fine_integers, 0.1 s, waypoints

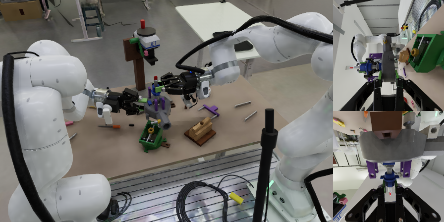R 364 51 270, -6 100 0, -100 -6 0, 29. L 388 97 170, -48 -88 -1, 0 1 -100, 41. Camera -397 231 834, 72 -21 -66, -28 -96 0
36431,5127,27031,-12572,11803,12560,2887,38809,9685,16951,-4846,-19490,19333,4117

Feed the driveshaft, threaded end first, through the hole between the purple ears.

36454,5240,25368,-12516,11798,12559,84,38816,9718,16963,-4894,-19451,19375,125
